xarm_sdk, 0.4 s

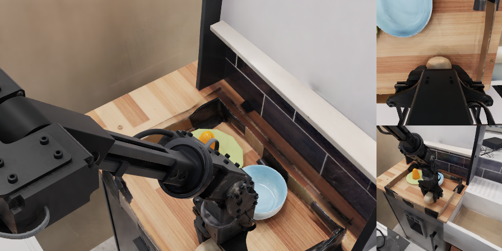R 246 30 23, 2 0 -100, -7 -100 0, 36. Camera 48 -179 604, 38 51 -77, 80 -59 0
arm.set_servo_cartesian([246.1, 30.4, 23.0, -179.9, -1.4, -4.3])
arm.set_gripper_position(550)

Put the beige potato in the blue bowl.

arm.set_servo_cartesian([245.0, 27.9, 52.2, -180.2, -0.8, -4.2])
arm.set_gripper_position(414)
